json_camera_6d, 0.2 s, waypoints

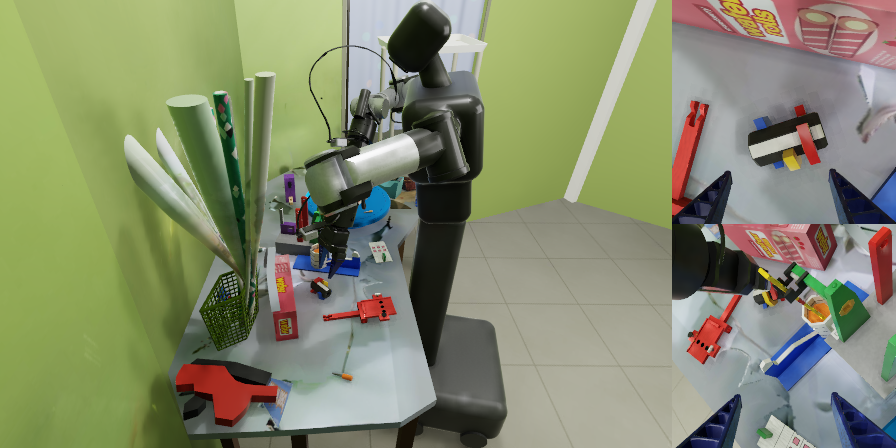R 38 -123 1319, -30 93 -19, -60 -3 80, 60. L -33 139 1202, -29 91 28, -43 -39 81, 65. Camera 886, 0 -82 -57
{"right": {"position": [0.038, -0.123, 1.319], "rotation": [-0.740, -0.355, -0.571, -0.601, -0.031, 0.798], "gripper": 0.060}, "left": {"position": [-0.033, 0.139, 1.202], "rotation": [-0.854, -0.116, -0.507, -0.431, -0.389, 0.814], "gripper": 0.065}}

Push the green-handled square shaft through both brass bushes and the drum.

{"right": {"position": [0.038, -0.123, 1.319], "rotation": [-0.741, -0.355, -0.570, -0.600, -0.031, 0.799], "gripper": 0.060}, "left": {"position": [-0.035, 0.130, 1.196], "rotation": [-0.919, -0.134, -0.371, -0.293, -0.397, 0.870], "gripper": 0.064}}
